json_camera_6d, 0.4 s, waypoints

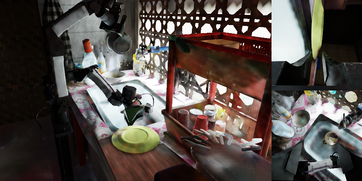R -110 -323 1186, 37 10 92, 86 33 -39, 86. L -24 161 1048, 30 48 -83, 2 -87 -49, 25. Camera 550, 0 -93 -37
{"right": {"position": [-0.110, -0.323, 1.186], "rotation": [0.340, -0.940, -0.036, 0.863, 0.327, -0.386], "gripper": 0.086}, "left": {"position": [-0.024, 0.161, 1.048], "rotation": [0.953, -0.135, 0.271, 0.017, -0.869, -0.495], "gripper": 0.025}}

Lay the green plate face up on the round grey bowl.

{"right": {"position": [-0.110, -0.323, 1.186], "rotation": [0.340, -0.940, -0.036, 0.863, 0.327, -0.385], "gripper": 0.087}, "left": {"position": [-0.024, 0.176, 1.047], "rotation": [0.950, -0.102, 0.294, 0.065, -0.859, -0.508], "gripper": 0.024}}
